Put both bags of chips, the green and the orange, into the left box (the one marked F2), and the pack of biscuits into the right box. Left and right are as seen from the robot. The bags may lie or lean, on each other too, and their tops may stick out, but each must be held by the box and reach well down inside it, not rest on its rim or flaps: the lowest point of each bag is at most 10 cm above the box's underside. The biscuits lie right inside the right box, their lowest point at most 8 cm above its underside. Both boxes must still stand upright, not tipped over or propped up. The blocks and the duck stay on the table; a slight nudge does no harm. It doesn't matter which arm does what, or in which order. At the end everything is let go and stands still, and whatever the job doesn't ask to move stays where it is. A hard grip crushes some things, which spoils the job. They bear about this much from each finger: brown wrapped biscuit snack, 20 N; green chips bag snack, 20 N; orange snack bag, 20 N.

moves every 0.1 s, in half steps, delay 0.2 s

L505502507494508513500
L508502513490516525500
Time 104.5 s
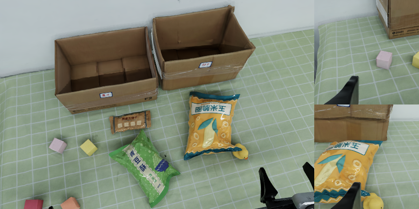C565 R575640273491535593599497511100 L426642250490536593599510506100

L517502523485530542500
L521496532486538554500
L526492538490546563500
L530492543494550566500
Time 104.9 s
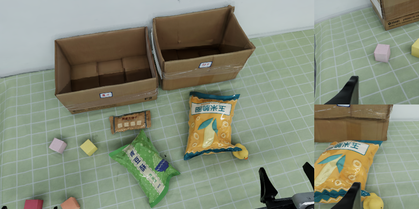C565 R575640273491535593599497511100 L428645251494543590597524495100

L538494544496554564500
L544496545497556562500
L550500542499560559500
L554504541501562557500
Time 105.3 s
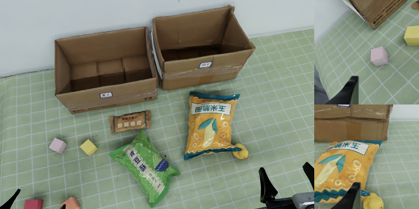C565 R575640273491535593599497511100 L432646257501550587578554468100

L561506540502566553500
L565508540503570549500
L571510539503574543495
L573514536502574539495
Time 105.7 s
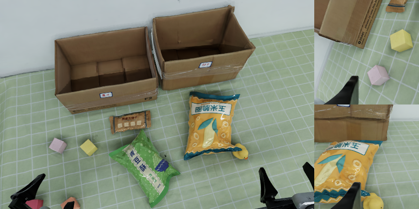C565 R575640273491535593599497511100 L440649262513555583542573446100

L576514534503576531494
L574514534506578527500
L576512530509580518500
L577512526510582512500
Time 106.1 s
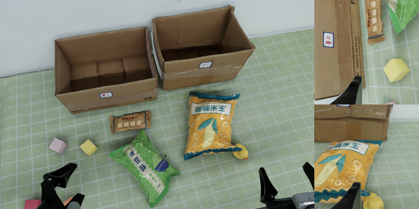C565 R575640273491535593599497511100 L451652268533560573499578437093

L576510522512582504495
L574508519512584498495
L571512511512582490500
L570518505511582483500
